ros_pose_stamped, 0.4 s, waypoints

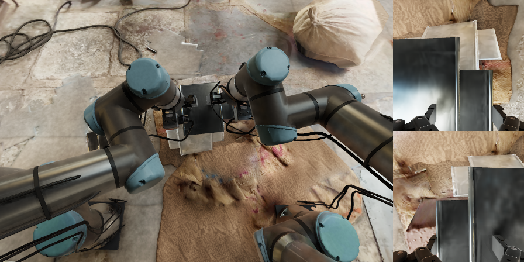R 418 -90 215, 30 17 -94, -15 98 13, 78. L 398 69 216, 33 -9 -94, -6 99 -12, 78. Camera 75 -1 780, 38 1 -93, 1 -100 -1
right_pose: {position: {x: 0.4183, y: -0.0898, z: 0.2154}, orientation: {x: -0.063, y: 0.983, z: 0.075, w: 0.158}}
right_gripper: {position: 0.0783}
left_pose: {position: {x: 0.3985, y: 0.0691, z: 0.2156}, orientation: {x: -0.042, y: 0.984, z: -0.054, w: 0.165}}
left_gripper: {position: 0.0781}

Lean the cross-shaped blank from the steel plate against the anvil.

right_pose: {position: {x: 0.3669, y: -0.0830, z: 0.1925}, orientation: {x: -0.097, y: 0.937, z: 0.091, w: 0.324}}
right_gripper: {position: 0.0776}
left_pose: {position: {x: 0.3439, y: 0.0708, z: 0.1944}, orientation: {x: -0.048, y: 0.940, z: -0.044, w: 0.334}}
left_gripper: {position: 0.0776}
